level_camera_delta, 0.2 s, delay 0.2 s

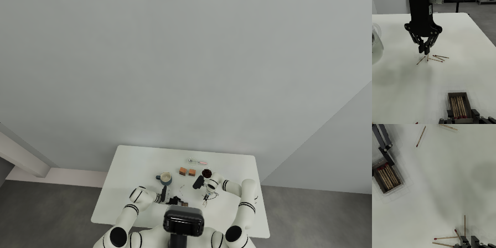R 187 1293 345, 0 100 0, 55 0 83, 10. L 2 1303 295, 78 62 -6, -7 -1 -100, 31. Camera 1319, 2 79 62, 100 -3 0

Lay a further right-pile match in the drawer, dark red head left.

R484511510500500500501 L500500500500500500498
